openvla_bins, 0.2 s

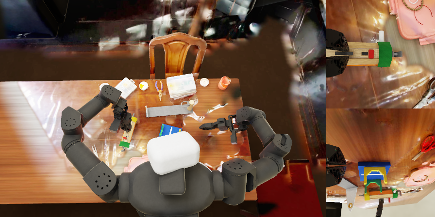R 244 124 1277, -87 19 45, -48 -41 -77, 0. L -231 140 1272, 0 62 79, -97 -19 15, 7. Camera 1325, 0 -33 -94

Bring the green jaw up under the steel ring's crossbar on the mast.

128 128 128 128 128 128 0 131 121 114 130 126 123 0
